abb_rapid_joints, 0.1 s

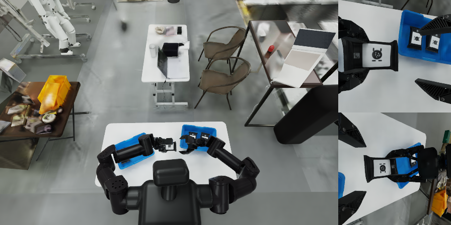R joints -35 -53 59 -101 -18 12 39, 431 -76 230, 19 72 -66, 98 -9 18, 96. L joints -56 36 -81 -108 12 56 -34, 440 31 188, 20 -34 -92, -98 -1 -21, 57. Camera -114 -18 1574, 54 1 -84, -1 -100 -2
T_ROB_R: MoveAbsJ [-34.7,-52.8,58.5,-101.0,-18.5,12.2,39.5], vmax, fine, tool0;
T_ROB_R: g_MoveTo 96.1;
T_ROB_L: MoveAbsJ [-56.1,36.5,-80.7,-107.8,12.2,55.7,-34.1], vmax, fine, tool0;
T_ROB_L: g_MoveTo 57.4;

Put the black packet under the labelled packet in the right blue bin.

T_ROB_R: MoveAbsJ [-35.5,-51.0,57.5,-99.2,-15.3,9.1,44.8], vmax, fine, tool0;
T_ROB_R: g_MoveTo 96.4;
T_ROB_L: MoveAbsJ [-56.1,36.5,-80.7,-107.8,12.2,55.8,-34.2], vmax, fine, tool0;
T_ROB_L: g_MoveTo 42.1;
